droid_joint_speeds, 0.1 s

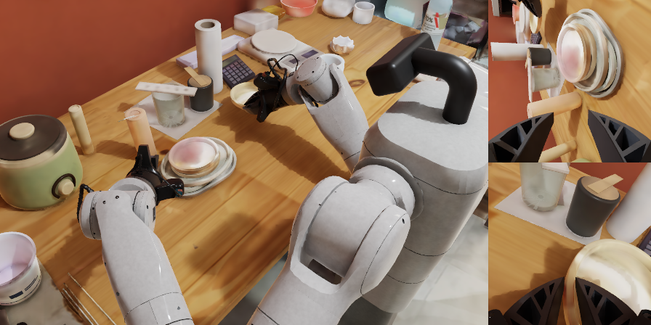R joints 98 98 -79 -116 -65 46 67, 519 -204 68, 79 13 -60, 35 -90 27, 12. L joints 91 -28 -94 -117 18 -27 -45, 447 187 150, 56 -67 -50, -32 38 -87, 44. Camera -131 570 810, 47 -55 -69, -75 -66 1

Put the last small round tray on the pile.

[0.14, 0.14, 0.07, -0.06, -0.41, -0.06, 0.34, 1.00, 0.00, 0.00, 0.00, 0.00, 0.00, 0.00, 0.00, 0.51]
